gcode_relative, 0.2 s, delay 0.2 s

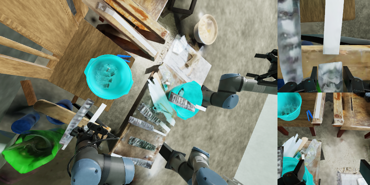R 380 -366 439, 49 -1 -87, 1 -100 2, 88. L 810 237 101, 0 0 -100, -99 11 0, 44. Camera 927 -9 722, -42 -7 -91, -80 -44 40

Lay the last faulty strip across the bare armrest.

T2 G91 G1 X-7.8 Y0.6 Z21.1 A0.1 B-0.1 C0.0 S69.8
